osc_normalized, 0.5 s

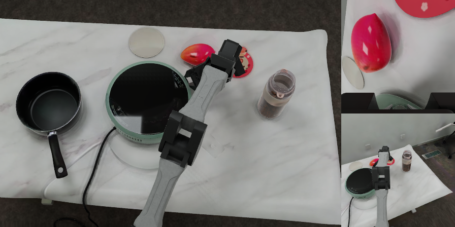R 453 -288 47, 52 16 -84, -82 -18 -54, 22. Camera -141 -40 1257, 38 -12 -92, -31 -95 0

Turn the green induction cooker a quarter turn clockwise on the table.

[-0.005, 0.023, -0.001, 0.011, 0.006, -0.008, 1.00]
